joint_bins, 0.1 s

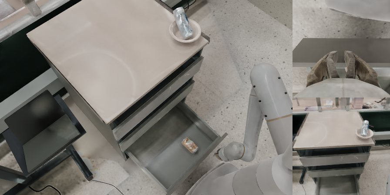R joints -25 77 56 144 -124 67 -56, 171 -138 218, 22 1 -98, -5 100 0, 15. Camera 209 391 1598, 35 -29 -89, -64 -77 0

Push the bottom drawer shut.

130 132 123 121 124 125 126 21
